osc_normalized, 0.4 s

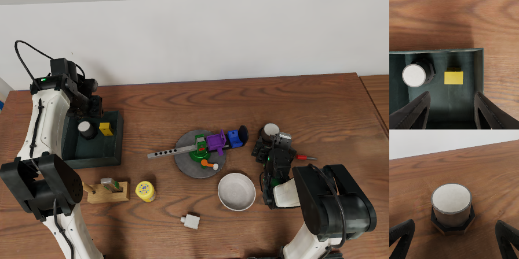R 395 -304 71, 88 -31 -37, -34 -94 -1, 87. L 510 320 155, 32 -1 -95, -3 -100 0, 49. Camera 55 -3 819, 48 -3 -88, -6 -100 -1

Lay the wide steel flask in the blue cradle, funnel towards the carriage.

[-0.003, -0.013, -0.075, -0.030, -0.013, 0.021, -0.95, 0.000, 0.000, 0.000, 0.000, 0.000, 0.000, -0.07]
